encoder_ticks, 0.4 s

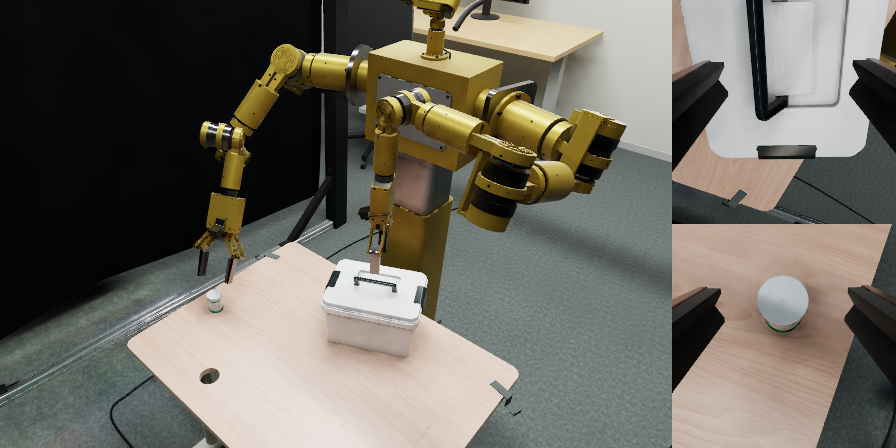R joints -58 65 76 -108 27 102 16, 552 -236 97, 48 18 -86, 35 -94 0, 71. L joints -19 81 3 -93 -109 90 -35, 331 140 227, 0 -1 -100, -90 -43 0, 71. Camera 1126 716 1000, -61 -55 -56, -67 74 0
1393,2784,2909,815,2359,3210,2232,71,1830,2973,2086,987,809,3068,1649,71

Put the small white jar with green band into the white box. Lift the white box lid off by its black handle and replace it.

1382,2787,2907,831,2350,3186,2225,72,1839,2971,2092,981,818,3061,1649,72
